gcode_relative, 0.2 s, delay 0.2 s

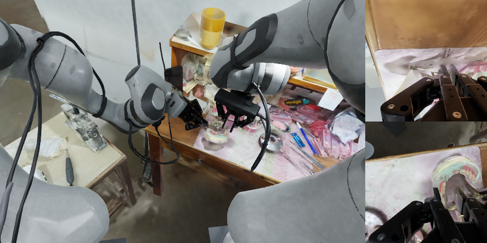R 370 -234 100, -14 12 -98, 63 78 0, 25. L 437 -170 37, -10 -72 -69, 95 -28 16, 8. Camera -68 20 736, 59 -12 -80, -12 -99 6

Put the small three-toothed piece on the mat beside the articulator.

T1 G91 G1 X-0.7 Y1.3 Z-4.8 A0.0 B0.0 C0.0 S25.9
T2 G91 G1 X0.0 Y0.0 Z0.0 A0.0 B0.0 C0.0 S0.0
